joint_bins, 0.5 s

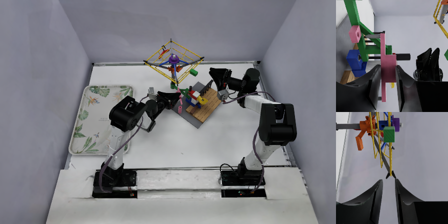R joints -2 101 56 45 -71 -91, 455 -166 257, 34 94 -1, 0 1 100, 20. L joints -30 128 47 82 8 -90, 422 -3 111, 79 -61 2, -1 3 100, 23. Camera -173 54 959, 50 0 -87, -1 -100 0

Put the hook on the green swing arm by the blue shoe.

128 128 128 128 128 128 64 128 128 128 128 128 128 0
